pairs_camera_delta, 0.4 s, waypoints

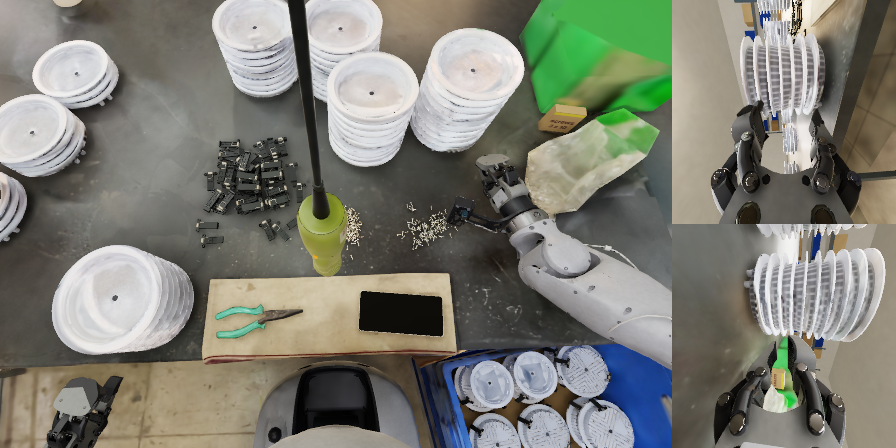R 317 -134 686, -29 -84 46, -3 -47 -88, 14. L -399 272 550, 25 -89 39, -2 40 92, 60. Camera 693, 0 -32 -95

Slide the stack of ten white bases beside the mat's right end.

R: position x=-18 y=-50 z=+36 rotation rx=+2.1 ry=-0.4 rz=-0.8 grip=-1 | L: position x=+0 y=+0 z=+0 rotation rx=+0.1 ry=+0.0 rz=+0.0 grip=+1
